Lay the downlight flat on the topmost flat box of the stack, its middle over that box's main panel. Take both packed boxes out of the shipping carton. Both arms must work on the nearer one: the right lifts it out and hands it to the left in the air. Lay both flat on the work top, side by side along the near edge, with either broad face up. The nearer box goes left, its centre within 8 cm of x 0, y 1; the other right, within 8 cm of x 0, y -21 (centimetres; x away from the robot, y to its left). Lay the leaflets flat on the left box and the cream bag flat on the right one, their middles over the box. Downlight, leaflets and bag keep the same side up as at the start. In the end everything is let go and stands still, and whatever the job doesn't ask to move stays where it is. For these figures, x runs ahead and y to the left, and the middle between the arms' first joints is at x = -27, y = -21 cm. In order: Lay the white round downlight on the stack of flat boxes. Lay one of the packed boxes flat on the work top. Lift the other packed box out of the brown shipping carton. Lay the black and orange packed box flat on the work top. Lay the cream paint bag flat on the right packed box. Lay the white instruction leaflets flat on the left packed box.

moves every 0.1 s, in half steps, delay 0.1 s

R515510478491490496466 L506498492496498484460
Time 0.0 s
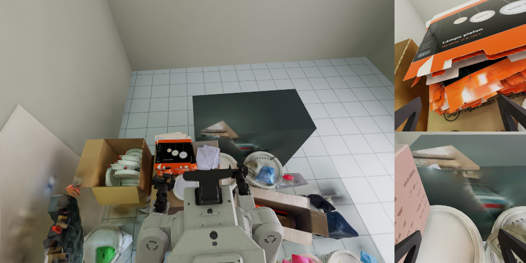C555 R566813398495536593600500506082e573803238 L445784368495538592595530493083e439791213

R524518457479478491466 L509498485494498468460
R541528440474474486480 L512494481494496460460
R545524441476474485500 L511498477493496463475
R531524441476472487500 L513500478492496461491
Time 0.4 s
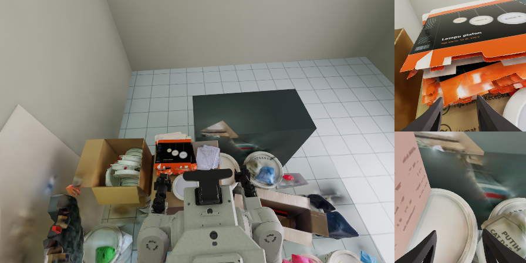C555 R573817389485550586598496520054e585799235 L447783365503542591600507494032e447791212

R533524440476472487500 L509498479492496461500
R535526440474472488500 L512496481492496461500
R539526441474474486500 L512496481493496463500
R537524441474472486500 L512496481493496463500
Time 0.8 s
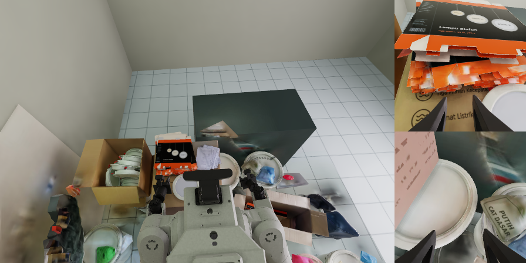C555 R581823377474566570591493540054e607789231 L450782360514546588597476496030e460791211

R533524440474472488500 L509498479493494463500e533492492
R536526439474472488500 L509498479493496463500e518490489
R535528440474472488500 L511502477489500466500
R536530437474472486500 L505506478488500468500
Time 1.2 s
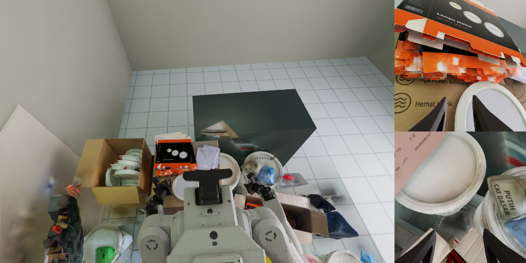C555 R587828366467578553582495557054e625777231 L452782355525547585588452501030e463790209

R538530439474474486500 L509504479489502464500e438486476
R537534441476474485500 L507508478486506468500e391478467
R537538443477474483500e557446515 L500516473481508472500e387474468
R536544446479472481500e548456517 L504518474480512470500
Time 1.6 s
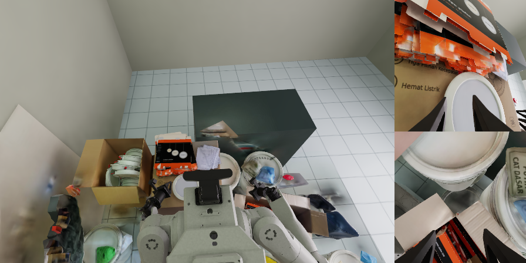C555 R595835355469589534570498571054e639765234 L455782351540546579573432503030e453787206

R534546453483474480500 L502518475481512472500
R532550455484474477500 L500522475479512474500e391466484
R532554453484472477500 L500524473477514475500e379458487
R517534469488482486500e511494510 L496520483484510485500e392460490
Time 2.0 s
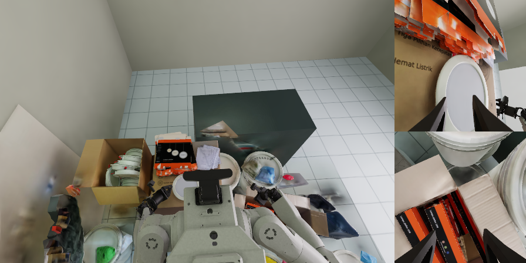C555 R602843348477595522559496581054e645759237 L457784347554546570560420507030e438782203

R519532470488482486500e502502508 L494522483484512485500e399460498
R520544466489482482500 L495522479481516480500
R512532474491484488500 L494516485486512485500
R520526481492484485500 L491518488487508491500e409452506
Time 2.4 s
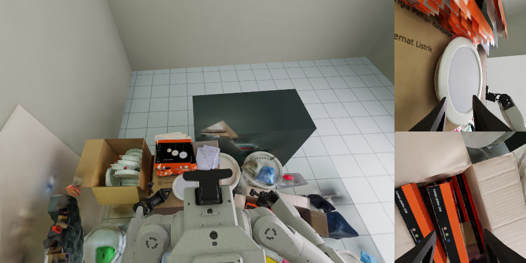C555 R605851341485598511548497588054e648757240 L456788343565547560551415511030e421775203

R521528478492484485500e505502511 L497516486486508487500e396440505
R520532474490482486500e500506508 L499518480484514483500e386432512
R509520485494492493500 L495520487487510491500e411446514
R503514489497494495500 L494516491490506492500
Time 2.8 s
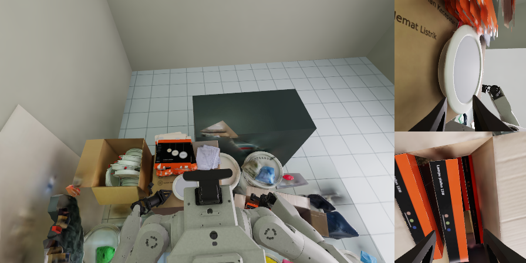C555 R610857336492600505540498591054e650756242 L456790340573546551544412516030e407767204

R507514488496492493500 L494510493492506492500
R508514490494490493500e494510501 L497506495494506491500e460474512
R506512490494492493500e489516497 L493508498495504495500e458472513
R503512495499496496500 L495508495493504498500
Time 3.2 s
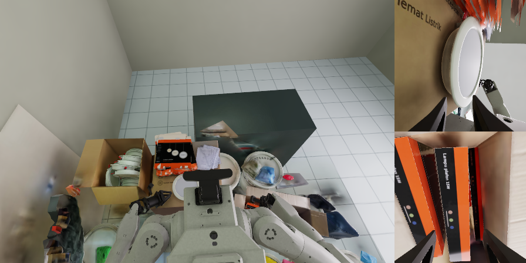C555 R612859335497600503535498594054e650757243 L456791338577544546540410518030e400763206

R500512490497496497500 L495506497495502495500
R506510490497494495500 L496506499497502495500
R506510492497492495500e494508500 L496508499497502497500e483490508
R505506495497494497500e488514493 L496504499e483490506
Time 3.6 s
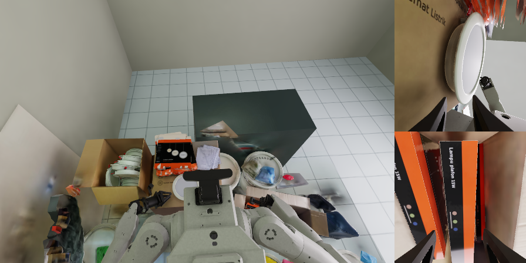C555 R613861333500600501532499595054e649758242 L456792338579542544538409520030e396760207

R498502499 L496502501
R493500498 L497500503
R496498501 L497500503
L497500503
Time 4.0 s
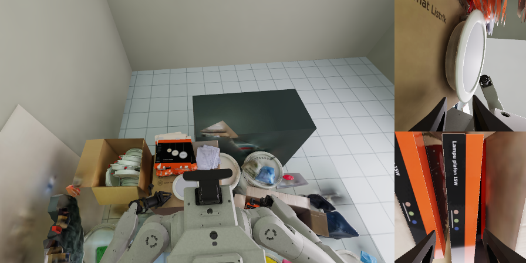C555 R613861333500600500532500595054e648760241 L456792337579543543538410520030e395760207

L497502503
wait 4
R497516503 L508504515
R496532507500498500500 L513510528
R496540507 L517510529e465506540
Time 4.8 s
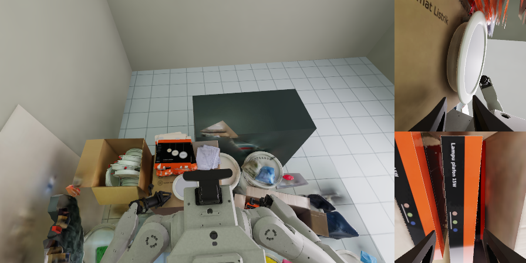C555 R612865333500600499530501595054e647762242 L458794340580542544536409521030e393760210

R502536508 L516508523e464500536
R501534506e476528496 L518510514
R498534500e476530494 L521512509
R496522501502500500465 L511506510500500500470
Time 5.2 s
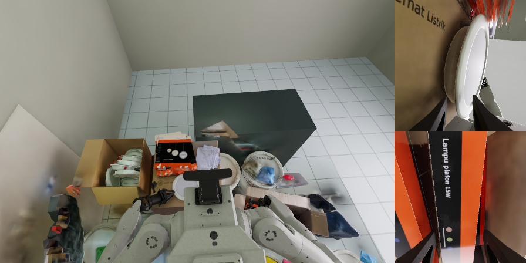C555 R613871334501600501530499595054e645765243 L462795342580542543536409521030e389761214

R495510497500500500465 L500500508500500500470e488500511
R500502500500500500478 L497502503500500502484e489494507
R500500500500500500490 L498502500500500502492
R500500500500500500490 L497502503499500502492
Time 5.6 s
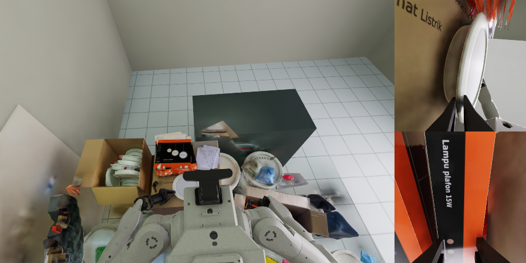C555 R612872333500600500531500595030e643767243 L462795343580541543536409520009e389762216

R500500500500500500490 L497500503500500502492
hold
hold
R500484500 L500490492504500491492
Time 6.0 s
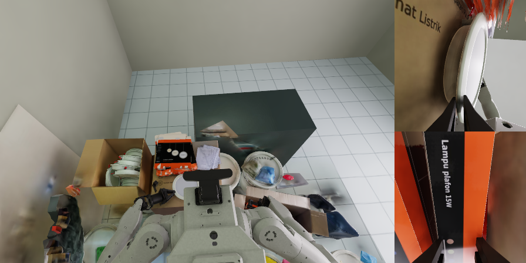C555 R612872333500600500531500595030e644766243 L462795343580541543536409520009e390762215

R500466500 L502480485510500481492
R498456499 L502476477512498474492
R500456498 L504478474512498472493e530490462
R500458498 L505474472512500472494e515482469
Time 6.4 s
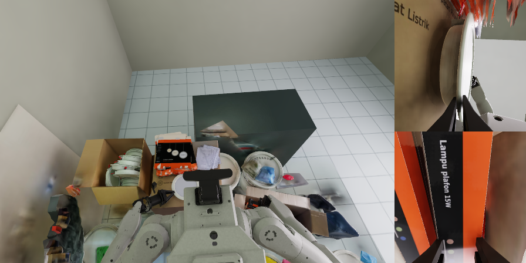C555 R612866334500600500530500595030e645764242 L462790341584525548522403512007e394762210

R499458496e497490480 L503478472511502477494
R499474496e491498482 L502486483507502486495
R498490499 L502492491500500492495e505498495
R497500497 L504490499e494496501
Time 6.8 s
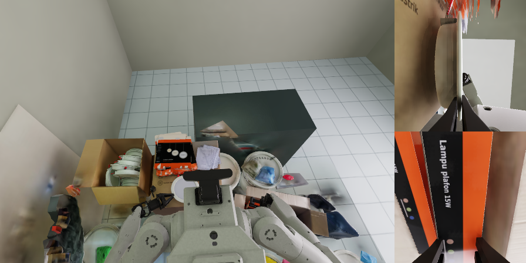C555 R613860334501600500531499595030e645762240 L461790337586517548514401508006e397760206

L506490499
L506490499
L506488499
L504490499
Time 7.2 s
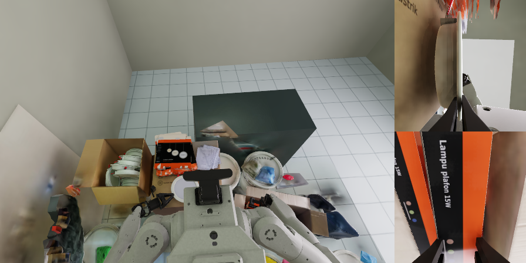C555 R612860333501600500530500595030e645762240 L461789337586516548514401508006e397760206

L504494499
hold
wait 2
R504452499 L501472498502500500495
R508404498 L501444496503498497495
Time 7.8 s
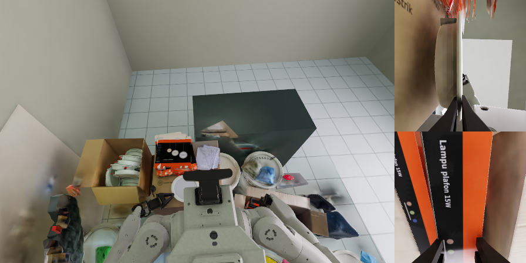C555 R612854334499600500531500595030e646760238 L462785337587515547513401508006e400761204

R509378496e503462462 L503424495503496495495
R508384492e485480454 L506428492503494495495
R501390485 L504432493503496497495
R497390486 L503430495503496495495
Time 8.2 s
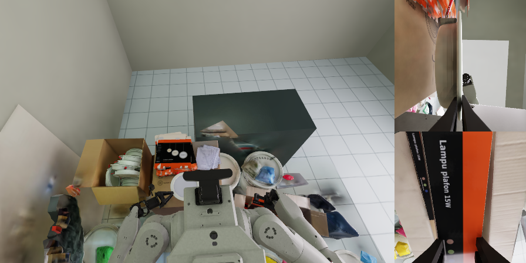C555 R614833334500600499530501595030e645757233 L462773336586512550510401506006e407763201

R504388493502500501490e455526460 L503432495501496496495
R504390499e462526470 L505434495501496498495
R496418517516496504490 L504452509501490498495
R489446532526488504490 L501470522501484498495
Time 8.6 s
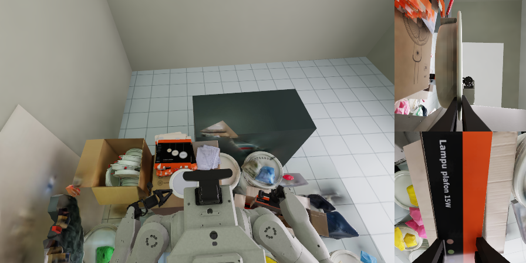C555 R615812333499600502528498596030e637760226 L463760336584509553508400505006e411765200

R487466540532484506490e429558472 L495490538500480500495
R485472539533484508490e408574471 L497494544500478500495e488512517
R483474548540484511490e399582476 L498496550500476502495e493520522
R484470553542484510490e405572482 L497500548500478502495
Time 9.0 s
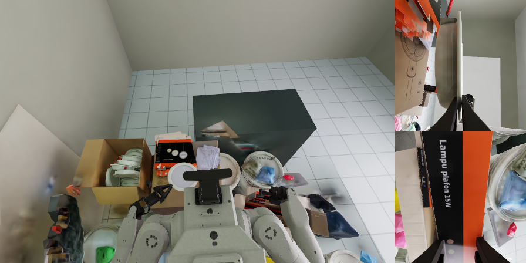C555 R612806342492596526515475596030e625769221 L462759345573511567507401508006e412769202

R486470551540484511490 L497498548500480502495
R485472547538484511490 L494496551502476501495
R489474546537484509490e421558505 L496496550500476502495e562572534
R490476544535486508490e409568514 L496496550500476500495e577580537
